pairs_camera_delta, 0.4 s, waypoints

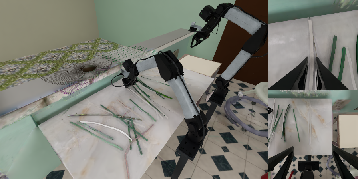R 429 -322 926, -33 54 78, 66 -46 60, 98. L -56 -27 1007, -31 44 84, 79 -37 48, 22. Camera 617, 0 -79 -61

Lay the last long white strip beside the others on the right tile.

R: position x=+0 y=+0 z=+0 | L: position x=+0 y=+18 z=+15 rotation rx=-0.2 ry=-0.5 rz=-0.1 grip=+1
